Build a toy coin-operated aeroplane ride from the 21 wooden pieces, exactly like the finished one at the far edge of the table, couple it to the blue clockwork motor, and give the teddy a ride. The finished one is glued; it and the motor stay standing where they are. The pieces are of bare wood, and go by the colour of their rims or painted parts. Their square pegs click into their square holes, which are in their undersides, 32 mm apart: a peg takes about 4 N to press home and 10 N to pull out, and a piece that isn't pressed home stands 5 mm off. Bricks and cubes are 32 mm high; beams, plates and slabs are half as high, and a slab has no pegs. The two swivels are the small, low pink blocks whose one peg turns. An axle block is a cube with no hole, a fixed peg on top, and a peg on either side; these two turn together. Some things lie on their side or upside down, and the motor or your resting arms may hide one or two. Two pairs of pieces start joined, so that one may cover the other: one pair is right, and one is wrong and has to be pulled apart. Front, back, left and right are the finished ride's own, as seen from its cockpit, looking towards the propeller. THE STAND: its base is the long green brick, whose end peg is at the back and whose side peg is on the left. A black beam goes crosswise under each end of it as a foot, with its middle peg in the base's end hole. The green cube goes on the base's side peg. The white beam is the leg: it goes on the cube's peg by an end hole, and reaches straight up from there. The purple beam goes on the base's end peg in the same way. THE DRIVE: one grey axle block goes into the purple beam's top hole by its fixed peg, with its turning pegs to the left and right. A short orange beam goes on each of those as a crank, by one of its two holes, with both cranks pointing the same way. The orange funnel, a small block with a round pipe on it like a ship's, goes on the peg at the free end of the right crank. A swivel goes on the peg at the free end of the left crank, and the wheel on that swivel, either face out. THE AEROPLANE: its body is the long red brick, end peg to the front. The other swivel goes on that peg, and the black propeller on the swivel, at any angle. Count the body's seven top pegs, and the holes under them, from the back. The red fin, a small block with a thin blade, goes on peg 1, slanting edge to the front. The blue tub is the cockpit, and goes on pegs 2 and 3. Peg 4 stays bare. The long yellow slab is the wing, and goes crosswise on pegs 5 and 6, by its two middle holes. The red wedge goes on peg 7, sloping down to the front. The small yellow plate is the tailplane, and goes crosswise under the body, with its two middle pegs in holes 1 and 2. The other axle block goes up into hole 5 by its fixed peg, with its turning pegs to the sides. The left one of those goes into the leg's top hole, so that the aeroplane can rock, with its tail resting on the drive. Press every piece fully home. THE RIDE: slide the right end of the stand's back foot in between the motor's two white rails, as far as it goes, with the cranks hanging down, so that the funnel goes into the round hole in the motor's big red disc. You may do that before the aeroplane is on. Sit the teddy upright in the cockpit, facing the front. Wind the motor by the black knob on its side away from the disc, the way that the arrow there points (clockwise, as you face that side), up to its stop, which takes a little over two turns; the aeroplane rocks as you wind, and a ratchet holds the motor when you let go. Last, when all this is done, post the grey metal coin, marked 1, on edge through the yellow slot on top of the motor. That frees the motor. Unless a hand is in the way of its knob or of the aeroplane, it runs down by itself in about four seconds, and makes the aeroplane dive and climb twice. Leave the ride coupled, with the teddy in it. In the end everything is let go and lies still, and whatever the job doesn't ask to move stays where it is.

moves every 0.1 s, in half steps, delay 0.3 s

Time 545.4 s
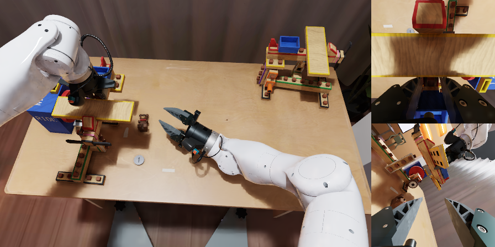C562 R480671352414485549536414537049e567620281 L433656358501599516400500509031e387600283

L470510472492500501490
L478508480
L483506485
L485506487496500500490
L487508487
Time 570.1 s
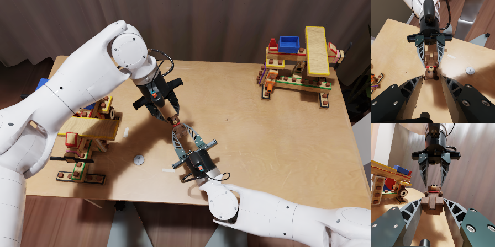C562 R493669340451488586586474545035e583631257 L489664346537590476412525459035e417607298

hold
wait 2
R500500500500500500520
R500500500500500500520
R500500500500500500517
hold
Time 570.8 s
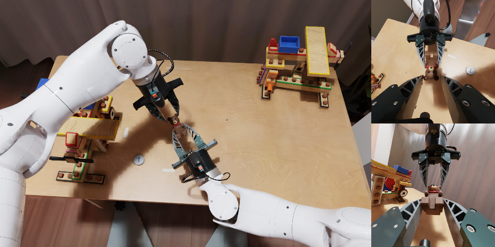C562 R493669340451488586586474545035e583631257 L489664346537590476412525459035e417607298

hold
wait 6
R509502485
R516504473
R519510468
R512508481
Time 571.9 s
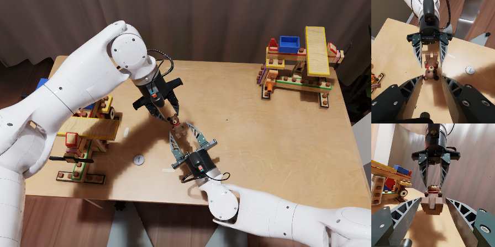C562 R493669340451487586586474545053e584631257 L489664346537590476412525459035e417607298

R511506485
R511504483
R513508483
R511506485
R509506485
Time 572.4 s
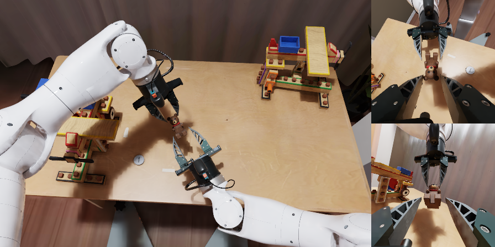C562 R496669335451487586586474545053e586630254 L489664346537590476412525459035e417607298

R509506485
R509506485
R507504491
R504504496
hold
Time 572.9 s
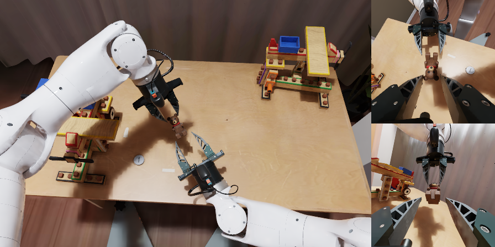C562 R498670331451487586586474545053e588630252 L489664346537590476412525459035e417607298

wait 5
L478482506506504505490
L457466512515508509490
L432446522523510510490
L416440523527512514490
L418444523527510514490
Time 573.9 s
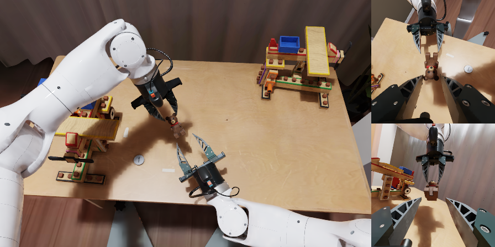C562 R498670331451488586586474545053e588630252 L486662346535591478411525462035e415605298

L429456520525510512490
L439466517521510510490
L437470517521508510490
L433470518521508510490
L439474515519508508490
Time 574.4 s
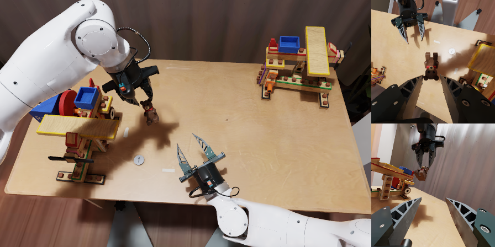C562 R498670331451488586586474545053e588630252 L468649352524597496405522476035e402596294

L439472517521510510490
L437472517523510510490
L443472515521508508490
L439476515521508508490
L435476517523510510490e467522469
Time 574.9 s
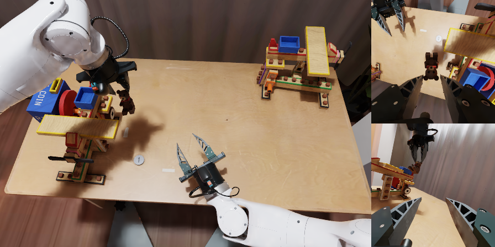C562 R498670331451488586586474545053e588630252 L453643356515598512402516489035e393593288

L441480515519508508490e474528472
L449494510515506507490
L449500510515506509490
L455498510515506507490
L464500507510506505490
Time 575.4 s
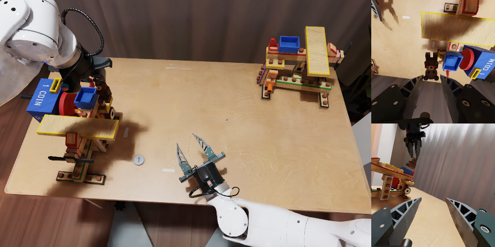C562 R498670331451488586586474545053e588630252 L436636361508595531400508500035e384595281

L476502502506502503490
L480502502504502502490
L482502503506502501490
L480502504506502503490
L484504501
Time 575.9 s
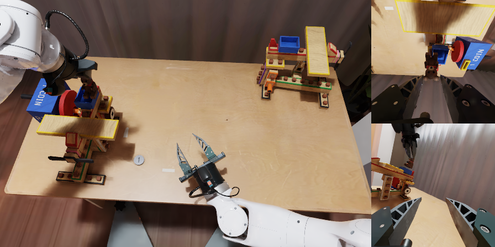C562 R498670331451488586586474545053e588630252 L429635363506592539400504506035e379596275

L484502501504502502490
L482502503504502502490
L484502501504502504490
L490502501
L496504498
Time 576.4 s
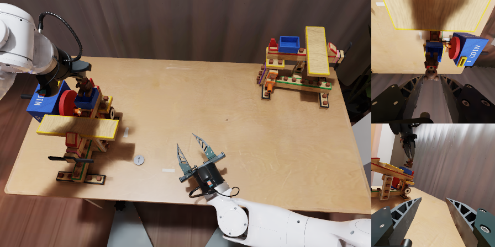C562 R498670331451488586586474545053e588630252 L424635364505590544400501508035e377596273

hold
hold
hold
hold
L500514498494498500490
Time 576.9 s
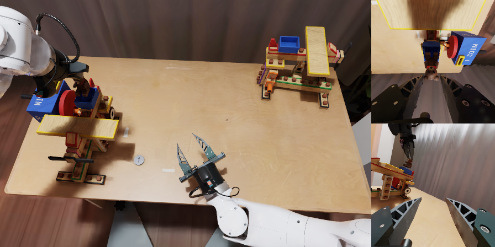C562 R498670331451488586586474545053e588630252 L423635364504589545400500508035e377597272

L502526498488498501490
L504530500490500501490
L502522502494500500490
L500520500494500500490
L502520500
L502518500496500500490
L502518500494500500490
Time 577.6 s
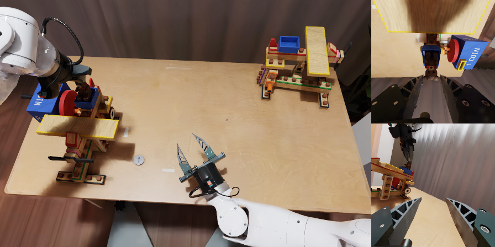C562 R498670331451488586586474545053e588630252 L423641364503592538400500508035e378598274

L502512500
L500510500
L500512500
L502510500
L502506500
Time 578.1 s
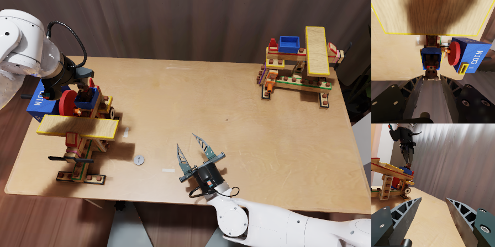C562 R498670331451488586586474545053e588630252 L423644364503593536400500507035e379598275

L502506498
L502506498
L502506498
L502506500
L502504500
L500504498
L500504498
L500504498
L500504498
L500504498
L500504498
L500504498498500500519
L500504498498500500519
L500502500498500500515
L500494502
L500494502
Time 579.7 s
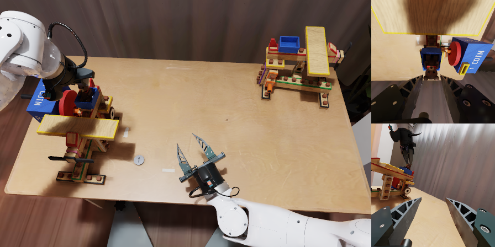C562 R498670331451488586586474545053e588630252 L424646363503594535400500507051e379599275

L500494502
L500496502
hold
hold
hold
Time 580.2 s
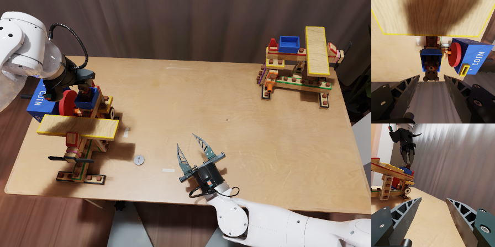C562 R498670331451488586586474545053e588630252 L423646364503594535400500507052e379598275

hold
L499472490
L498444478
L486440481513504507489
L479458486523508514489
L477484486527512516494
L477502486530514518500
L475512484528512520500
